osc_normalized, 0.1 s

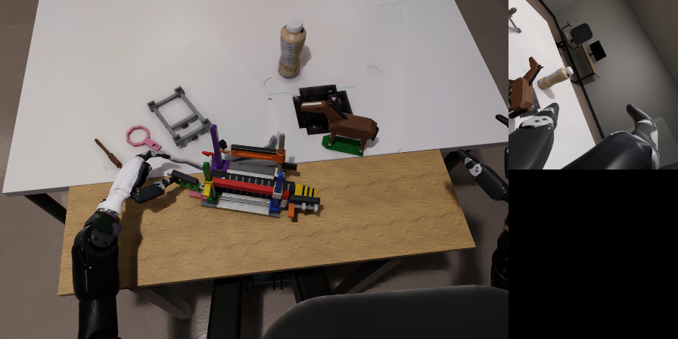R 426 -341 316, 85 53 -1, 25 -38 89, 72, tips -1 73 174, -2 158 178, -14 100 120, -32 100 120, -50 102 118. L 520 225 95, 31 -87 -39, 95 23 23, 44, tips -2 93 167, -6 151 175, 7 102 116, 26 106 115, 44 111 111. Camera 117 64 872, 44 -3 -90, -8 -100 0

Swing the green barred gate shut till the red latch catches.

[0.000, 0.000, 0.000, 0.000, 0.000, 0.000, -0.52, 0.000, 0.000, 0.000, 0.000, 0.000, 0.000, 0.000, 0.000, 0.000, 0.000, 0.000, 0.000, 0.000, 0.000, 0.000, 0.020, -0.010, -0.001, 0.000, 0.000, 0.000, -0.05, 0.000, 0.000, 0.000, 0.000, 0.000, 0.000, 0.000, 0.000, 0.000, 0.000, 0.000, 0.000, 0.000, 0.000, 0.000]
